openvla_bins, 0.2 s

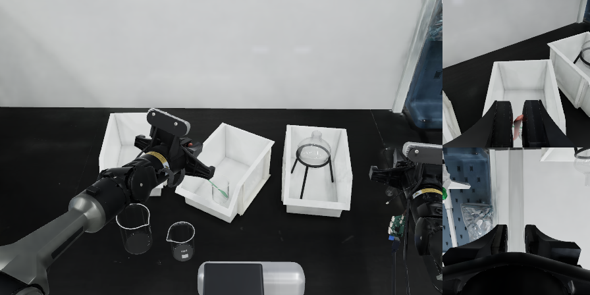R 358 17 873, 12 -55 83, -99 -7 10, 17. L -59 -2 892, 43 -28 86, 87 39 -31, 6. Camera 843, 0 -75 -66

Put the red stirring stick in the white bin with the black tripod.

128 128 128 128 128 128 0 152 130 127 135 132 142 0
